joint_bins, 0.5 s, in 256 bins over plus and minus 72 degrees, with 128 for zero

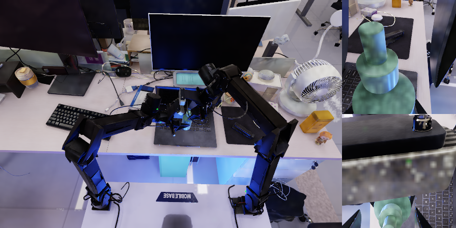R joints 29 107 111 -79 -27 -59, 308 -42 227, -4 49 -87, 100 3 -3, 49. L joints -31 96 57 8 46 24, 308 -32 170, 11 -93 -36, -99 -13 3, 43. Camera -167 40 850, 60 0 -80, 2 -100 2

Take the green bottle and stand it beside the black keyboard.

86 88 87 139 105 127 240 128 128 128 127 128 128 0
